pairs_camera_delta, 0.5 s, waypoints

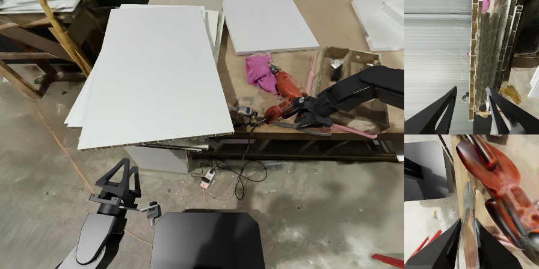R 352 -37 597, -30 45 84, 9 -86 50, 27. L -180 81 406, 15 -86 49, 0 50 87, 56. Base. Camera 524, 0 -50 -87

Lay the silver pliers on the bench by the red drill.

R: position x=-7 y=+0 z=+2 rotation rx=+0.0 ry=-0.6 rz=-0.3 grip=-27 | L: position x=+0 y=+0 z=+0 rotation rx=+0.1 ry=+0.0 rz=+0.0 grip=+1
